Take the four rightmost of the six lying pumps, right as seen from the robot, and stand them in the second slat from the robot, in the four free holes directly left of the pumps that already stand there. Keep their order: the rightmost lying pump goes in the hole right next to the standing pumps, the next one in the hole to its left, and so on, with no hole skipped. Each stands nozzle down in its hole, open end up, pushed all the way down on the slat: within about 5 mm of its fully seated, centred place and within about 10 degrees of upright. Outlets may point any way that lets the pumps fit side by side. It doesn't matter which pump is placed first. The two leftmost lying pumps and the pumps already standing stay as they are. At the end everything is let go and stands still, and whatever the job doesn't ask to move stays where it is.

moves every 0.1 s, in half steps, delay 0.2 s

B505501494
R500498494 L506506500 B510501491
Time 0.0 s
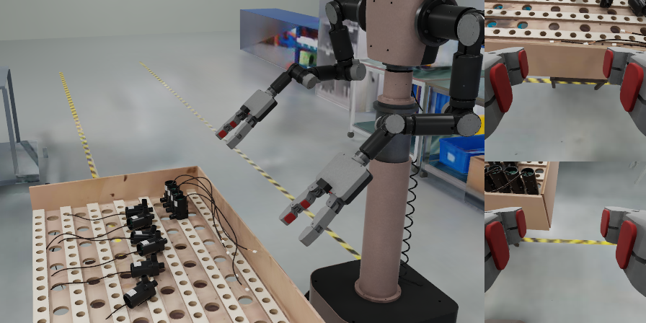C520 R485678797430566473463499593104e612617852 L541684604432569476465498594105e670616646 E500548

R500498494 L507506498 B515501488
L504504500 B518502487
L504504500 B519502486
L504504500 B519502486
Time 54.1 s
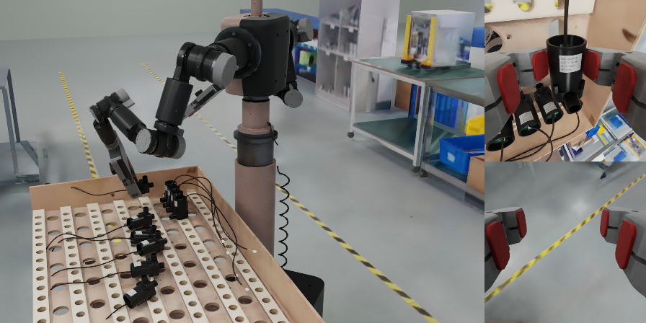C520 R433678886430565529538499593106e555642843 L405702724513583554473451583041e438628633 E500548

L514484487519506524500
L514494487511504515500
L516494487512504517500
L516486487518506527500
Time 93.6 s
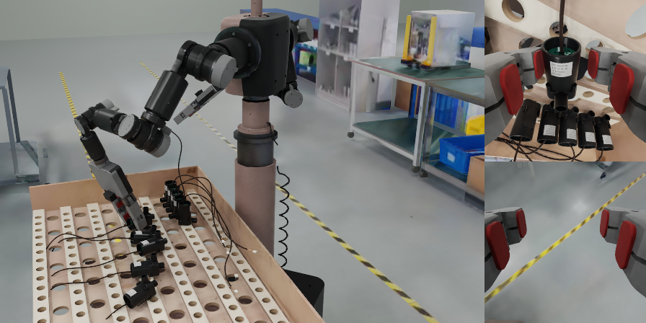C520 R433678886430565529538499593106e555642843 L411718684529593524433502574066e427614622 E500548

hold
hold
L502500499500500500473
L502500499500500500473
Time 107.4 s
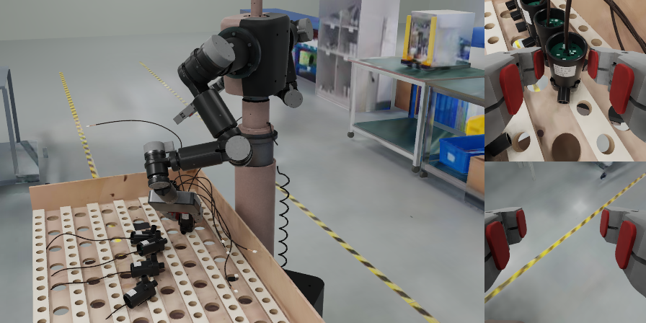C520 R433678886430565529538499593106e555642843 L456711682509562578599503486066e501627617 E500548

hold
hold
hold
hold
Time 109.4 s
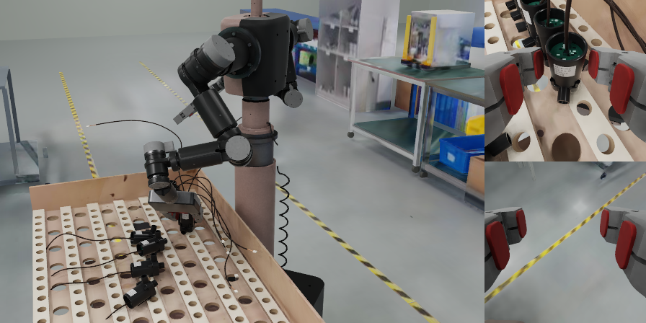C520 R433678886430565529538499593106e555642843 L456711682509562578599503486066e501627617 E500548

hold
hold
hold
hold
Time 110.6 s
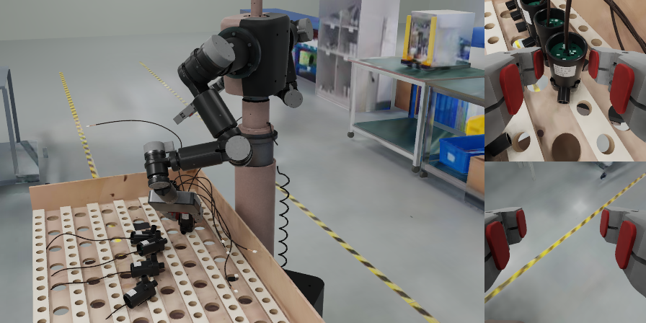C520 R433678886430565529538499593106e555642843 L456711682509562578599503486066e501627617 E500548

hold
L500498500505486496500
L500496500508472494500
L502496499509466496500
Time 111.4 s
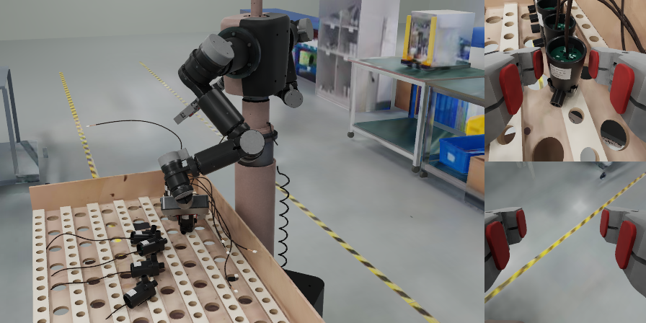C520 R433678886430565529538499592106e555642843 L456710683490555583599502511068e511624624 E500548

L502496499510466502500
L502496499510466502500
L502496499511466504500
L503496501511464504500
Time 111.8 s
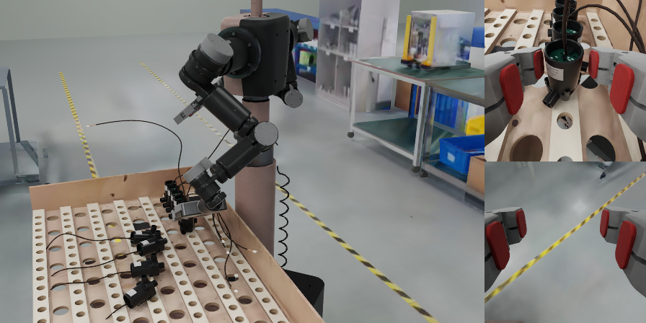C520 R433678886430565529538499593106e555642843 L456709683468549581593502536066e520621632 E500548

L501496502511464504500
L500498500505480502500
hold
hold
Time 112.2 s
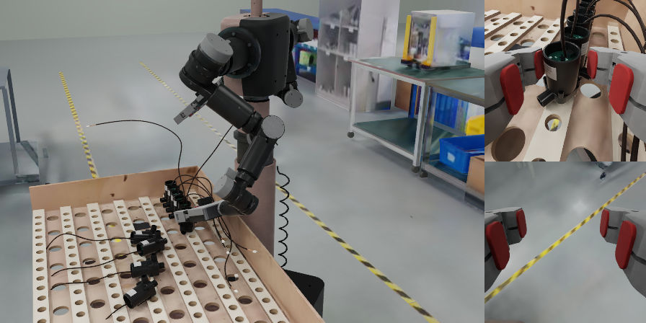C520 R433678886430565529538499593106e555642843 L457708683448542574582501557066e524619640 E500548

hold
hold
hold
hold
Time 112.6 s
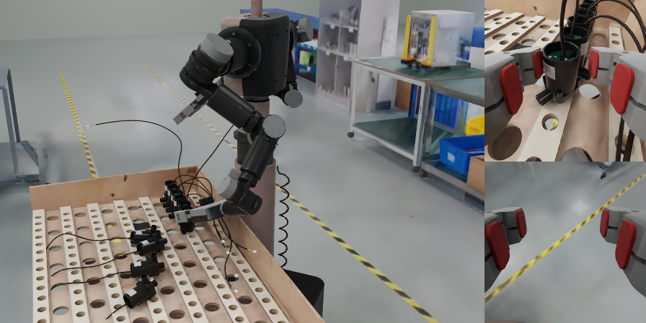C520 R433678886430565529538499593106e555642843 L457708683447541574581501558068e525619641 E500548

L500500500500500500505
hold
hold
hold
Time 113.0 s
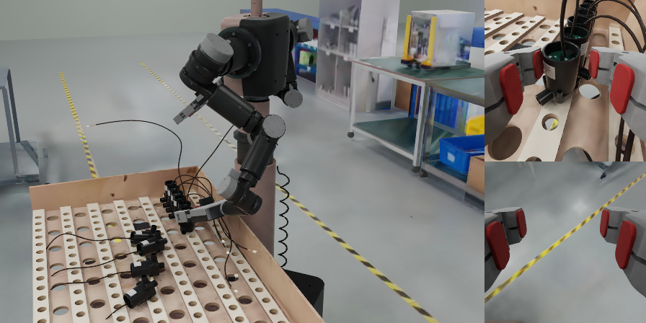C520 R433678886430565529538499593106e555642843 L457708683447541574581501558067e525619641 E500548

hold
hold
L500500500500500500478
L501500497500500500474
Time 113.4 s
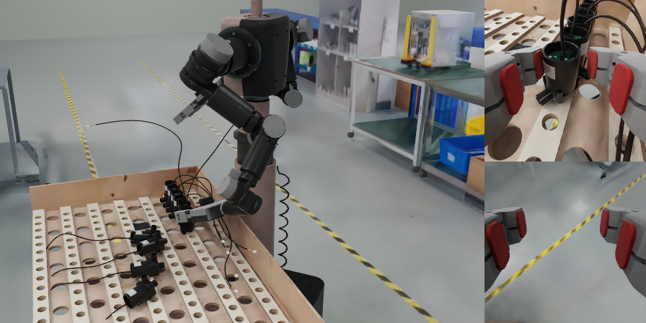C520 R433678886430565529538499593106e555642843 L457708683447541574581501558067e525619641 E500548

hold
L500500496
L500500496500500500506
hold
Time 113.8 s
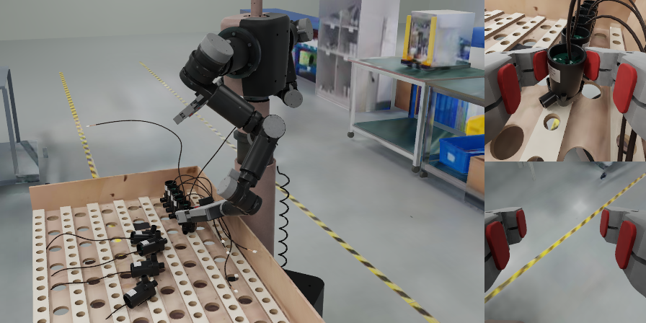C520 R433678886430565529538499593106e555642843 L457708683447541574581501558042e525619641 E500548

L498500496
L500500496498500501500
L501500497498516501500
L502500499500532500500
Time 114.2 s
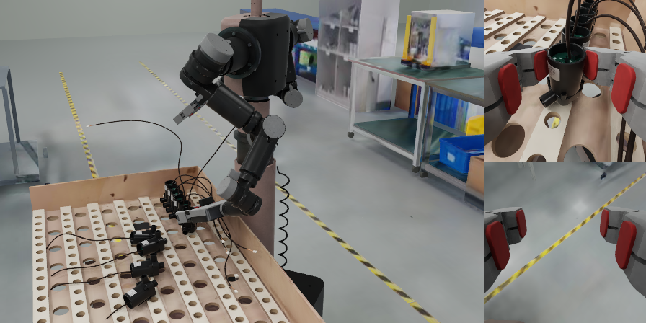C520 R433678886430565529538499593106e555642843 L457708682447541574581501558042e524619639 E500548

L502500499500538500500
L500500500498538501500
L500500500498538501500
L502500499500538500500
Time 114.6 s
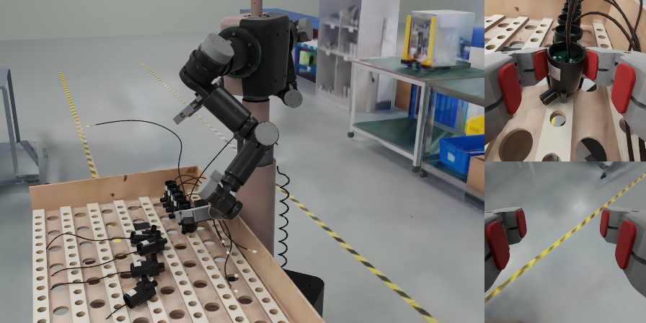C520 R433678886430565529538499593106e555642843 L458708682464542583592501540042e518622630 E500548

L500500500500538500500
L500500500500538500500
L500500500500538500500
L500502500500536500500
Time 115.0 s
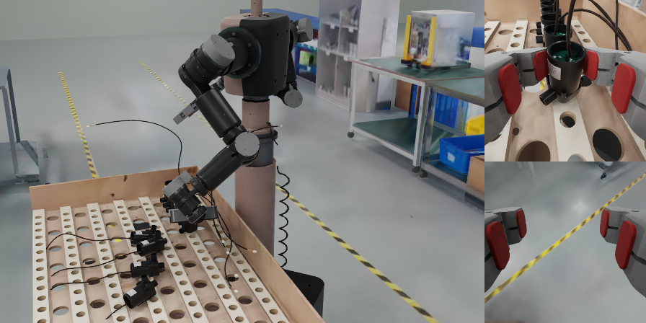C520 R433678886430565529538499593106e555642843 L458708682488542590599501513042e505626619 E500548

L499500503500536500500
L499500503497538499500
L498500501498522501500
hold
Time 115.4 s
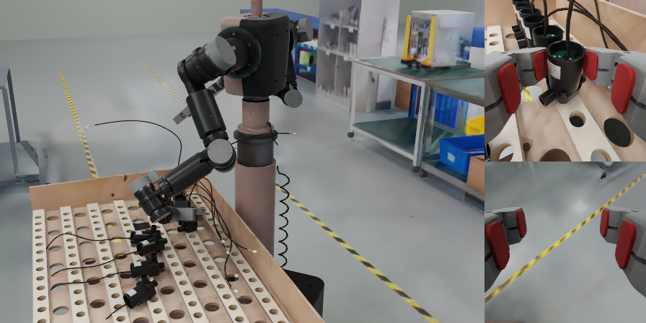C520 R433678886430565529538499593106e555642843 L459708683513542590599501486042e488628612 E500548

hold
hold
hold
L501500497500500500528
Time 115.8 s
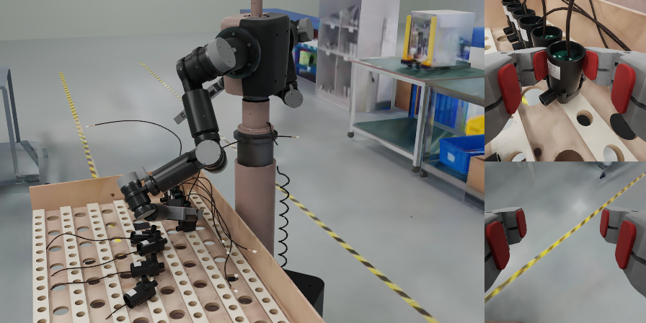C520 R433678886430565529538499592106e556642843 L458708683519543588598501478042e481629612 E500548

L501500497500500500528
L500500500500500500509
hold
hold
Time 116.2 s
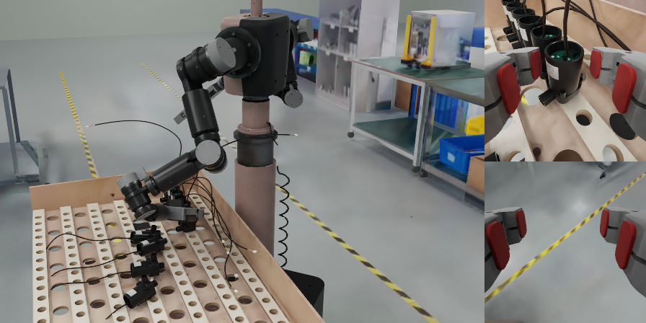C520 R433678886430565529538499592106e555642843 L458708683519543588598501479067e481629612 E500548

hold
hold
hold
hold
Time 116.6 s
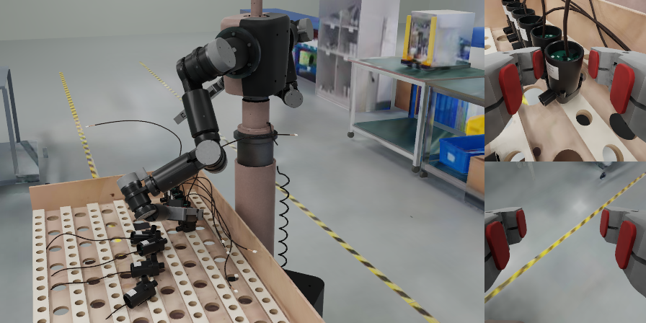C520 R433678886430565529538499592106e555642843 L458708683519543588598501479068e481629612 E500548

hold
hold
hold
hold
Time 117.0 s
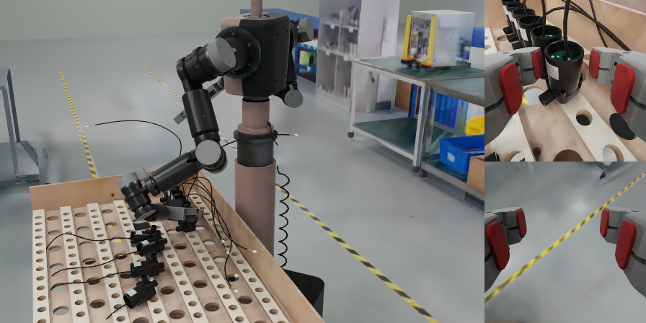C520 R433678886430565529538499592106e555642843 L458708683519543588598501479068e481629612 E500548

hold
hold
hold
hold
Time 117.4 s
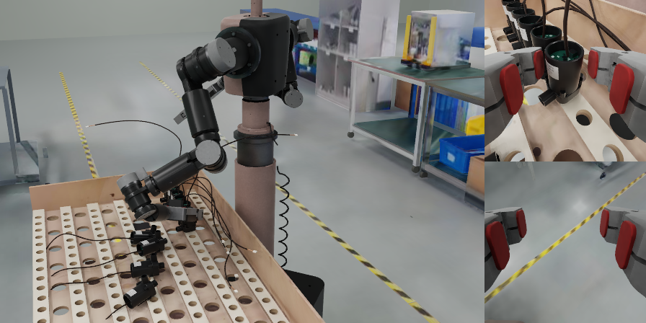C520 R433678886430565529538499592106e555642843 L458708683519543588598501479067e481629612 E500548

hold
hold
hold
hold
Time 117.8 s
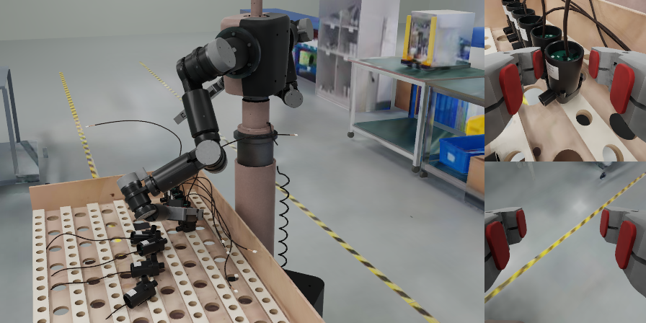C520 R433678886430565529538499592106e555642843 L458708683519543588598501479069e481629612 E500548

hold
hold
hold
hold
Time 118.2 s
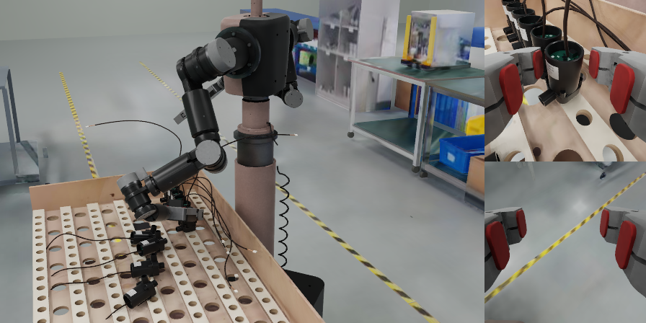C520 R433678886430565529538499592106e555642843 L458708683519543588598501479067e481629612 E500548

hold
hold
hold
hold
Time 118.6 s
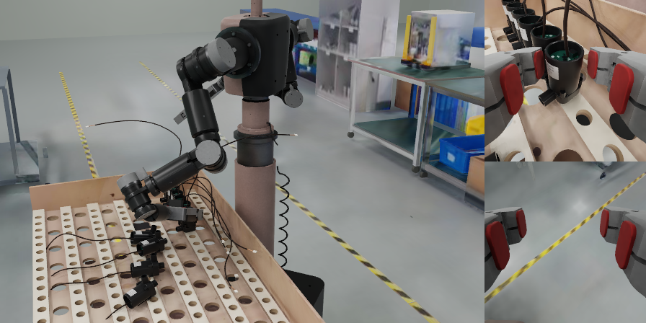C520 R433678886430565529538499592106e555642843 L458708683519543588598501479067e481629612 E500548

hold
hold
hold
hold
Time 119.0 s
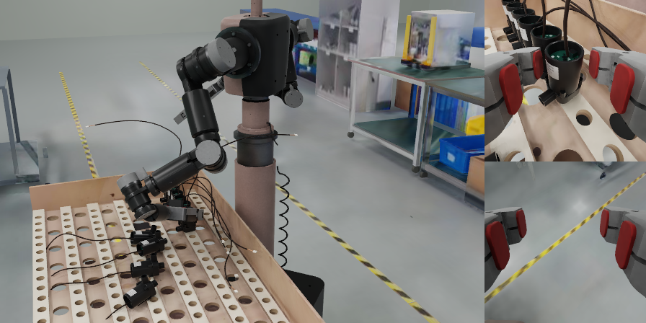C520 R433678886430565529538499592106e555642843 L458708683519543588598501479068e481629612 E500548

hold
hold
hold
hold
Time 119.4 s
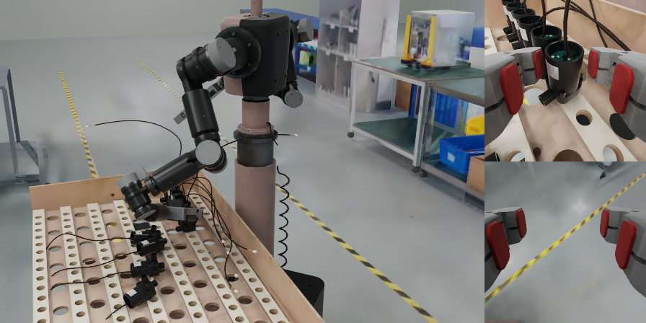C520 R433678886430565529538499592106e555642843 L458708683519543588598501479067e481629612 E500548

hold
hold
hold
hold
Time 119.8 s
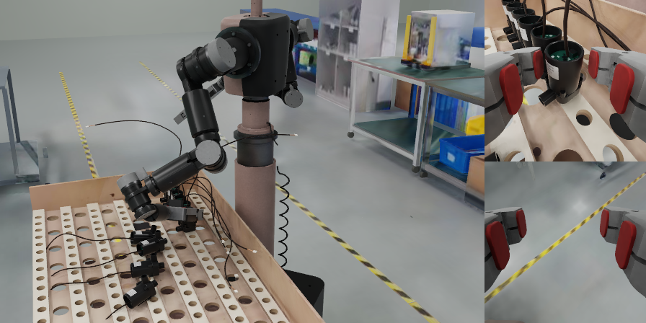C520 R433678886430565529538499592106e555642843 L458708683519543588598501479068e481629612 E500548

hold
L498488496
L497476493
L496474491
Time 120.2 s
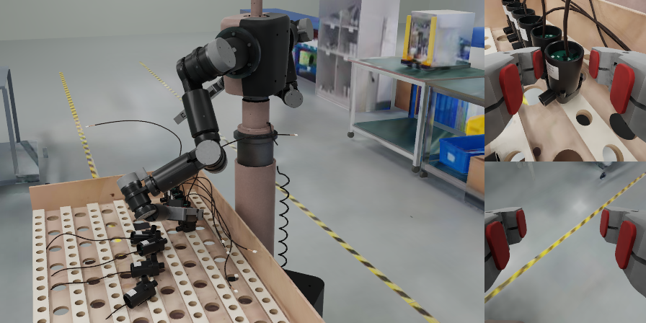C520 R433678886430565529538499592106e555642843 L458708683519543588598501479068e481629611 E500548

L495474489
L493474488495498485500
L493476488490496472500
L492484492492498482500
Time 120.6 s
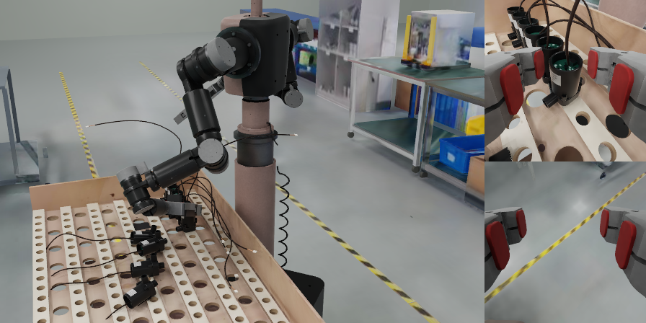C520 R433678886430565529538499592106e555642843 L457703681519543588598498479067e483627610 E500548

L492486492492498482500
L488484488487496471500
L486484487484498468500
L486484487483498470500
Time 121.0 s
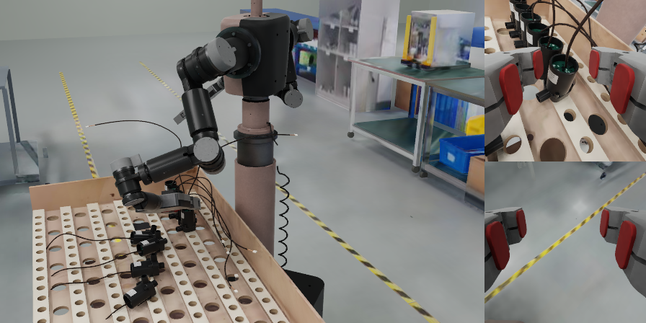C520 R433678886430565529538499593106e555642843 L456699678525545586596478483069e479625607 E500548

L486486487481496471500
L484488487481496471500
L484490487479496472500
L484490487477494473500
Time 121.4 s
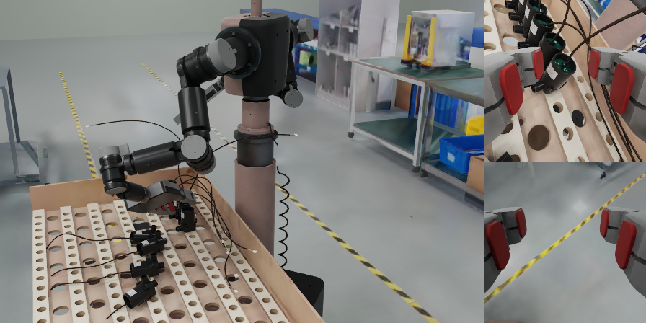C520 R433678886430565529538499593106e555642843 L453696676534549580589454491067e471623604 E500548

L484492487476494474500
L482492488476496475500e458492503
L482492488475494478500e460492504
L480494489473492479500
